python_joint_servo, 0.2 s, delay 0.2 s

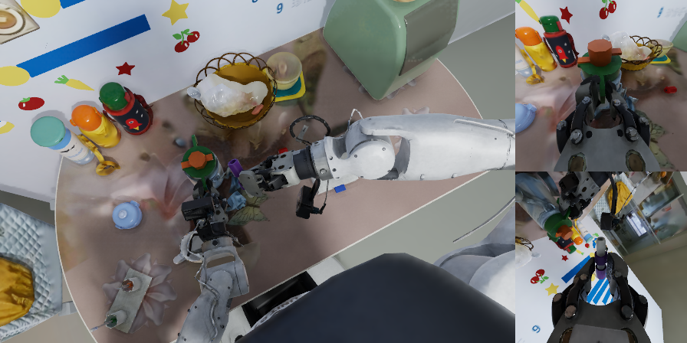R joints 16 -10 -26 -133 -153 1 -15, 349 -79 294, 36 84 -41, -56 54 63, 20. L joints 78 -72 -34 -97 71 37 2, 433 1 129, 94 -31 -12, -31 -95 -1, 8. Camera 213 -20 914, 22 -14 -97, -54 -84 0
right.servo_j([0.278, -0.175, -0.453, -2.316, -2.671, 0.021, -0.258])
right.gripper.move(0.020)
left.servo_j([1.354, -1.250, -0.585, -1.697, 1.244, 0.650, 0.028])
left.gripper.move(0.008)

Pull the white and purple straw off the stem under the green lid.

right.gripper.move(0.000)
left.servo_j([1.354, -1.250, -0.586, -1.696, 1.243, 0.649, 0.032])
left.gripper.move(0.034)
